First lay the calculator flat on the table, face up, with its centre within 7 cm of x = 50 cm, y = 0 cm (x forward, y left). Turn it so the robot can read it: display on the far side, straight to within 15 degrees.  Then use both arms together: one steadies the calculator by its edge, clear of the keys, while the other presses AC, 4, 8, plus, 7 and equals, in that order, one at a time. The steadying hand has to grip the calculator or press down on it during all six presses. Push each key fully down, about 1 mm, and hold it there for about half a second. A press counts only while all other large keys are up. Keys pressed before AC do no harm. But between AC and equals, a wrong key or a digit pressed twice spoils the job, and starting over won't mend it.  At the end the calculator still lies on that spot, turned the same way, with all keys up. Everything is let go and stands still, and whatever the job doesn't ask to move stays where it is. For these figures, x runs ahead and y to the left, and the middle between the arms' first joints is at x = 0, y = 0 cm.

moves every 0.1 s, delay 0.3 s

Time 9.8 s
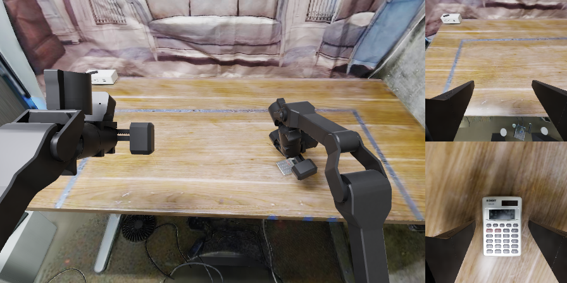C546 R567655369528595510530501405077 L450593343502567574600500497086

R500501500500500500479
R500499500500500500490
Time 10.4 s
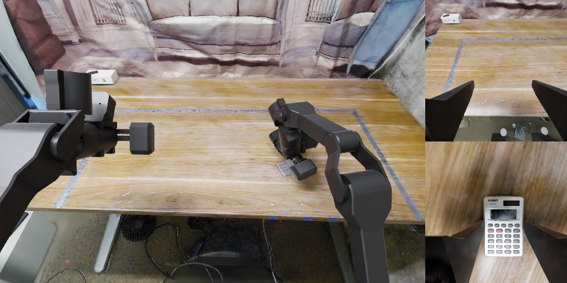C546 R567655369528595510530501405052 L450593343502567574600500497086

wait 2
R495493500500499500490
R490486500500497500490
R477486499499487501490
R467488499499477501490
R459494499499470501490
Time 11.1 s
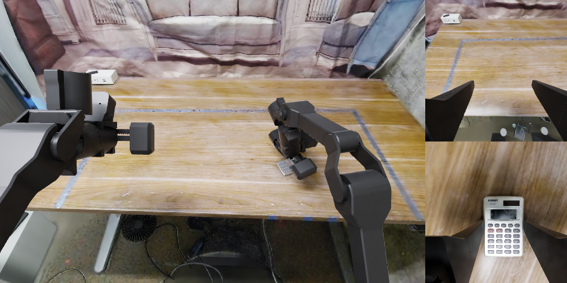C546 R564652369528595511534500406052 L450593343502567574600500497086

R456498499499469501490
R457500499500469500490
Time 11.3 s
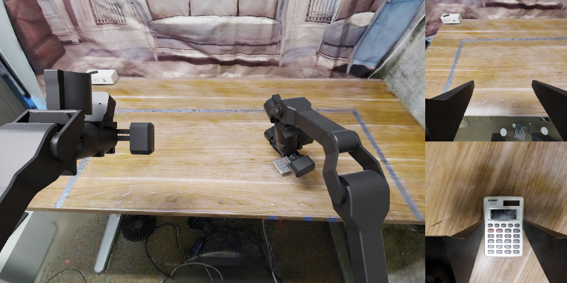C546 R559650369525596513546500411052 L450593343502567574600500497086

R456500499500469500490
R456499499501469499490
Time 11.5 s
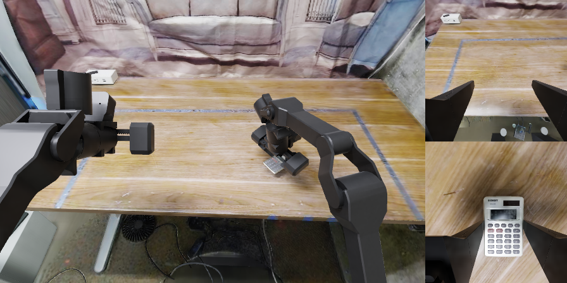C546 R550650369521596518564500423052 L450593343502567574600500497086

R456499499501470499490
R457501499501470499490
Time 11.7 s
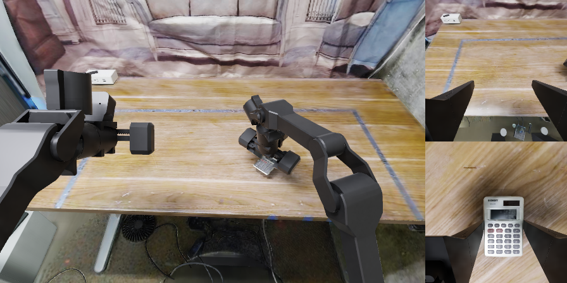C546 R539650368515596523583500444052 L450593343502567574600500497086

R456501500502470499490
R463505500502474499490
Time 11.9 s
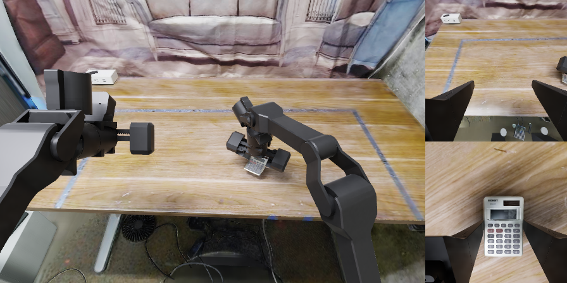C546 R532649368512596526590500457052 L450593343502567574600500497086

R469508500502478499490
R480511500501488499490
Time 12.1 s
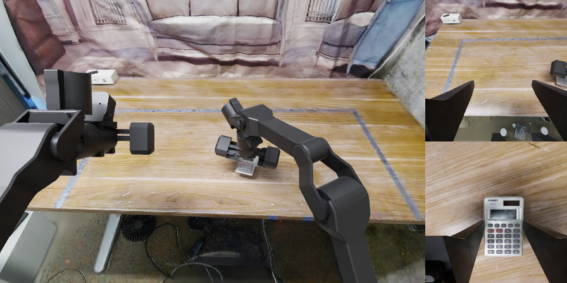C546 R523650368506596528597500478052 L450593343502567574600500497086

R490513500501496500490
R496509500
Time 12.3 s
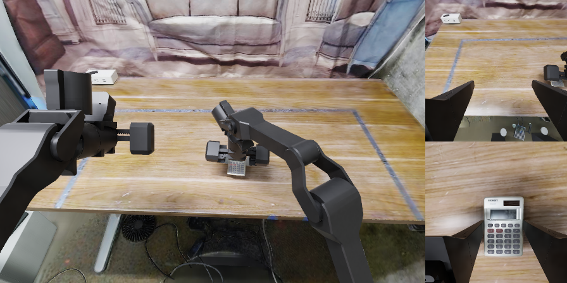C546 R516652368501595530600500496052 L450593343502567574600500497086

R500504501
hold
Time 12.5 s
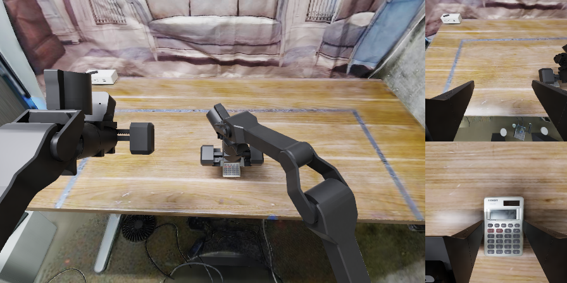C546 R514654367501595530600500498052 L450593343502567574600500497086

hold
R500499500500500500526
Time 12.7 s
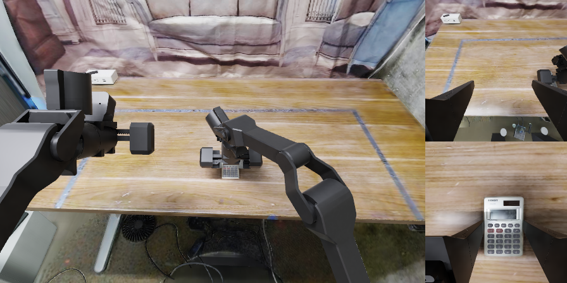C546 R514655368501595531600500497052 L450593343502567574600500497086

R500499500500500500526
R500499500500500500518 L510510505499504499460
